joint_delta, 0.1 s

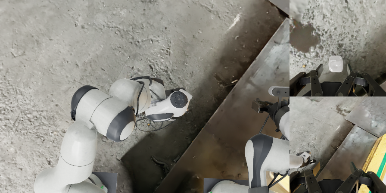R joints -7 -64 -7 -161 -2 125 -10, 348 -370 528, 48 -2 -88, 0 -100 2, 87. L joints -17 44 -22 -125 44 160 -90, 362 -61 43, -1 -1 -100, 23 -97 1, 73. Camera 62 54 1760, 22 1 -98, 5 -100 0

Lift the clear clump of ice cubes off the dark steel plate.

R500500500500500500500501 L482519519515513508488499
